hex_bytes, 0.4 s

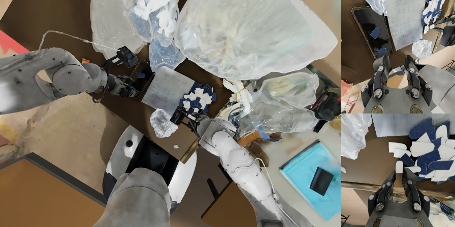R 107 717 -92, -16 98 9, 48 0 87, 17. L -148 612 37, 44 89 -12, 67 -42 -61, 38. Camera 728, 0 100 -9, 100 0 0

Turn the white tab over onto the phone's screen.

7CD7F67C480F803810E27998B1571D2839DA8F5BF9
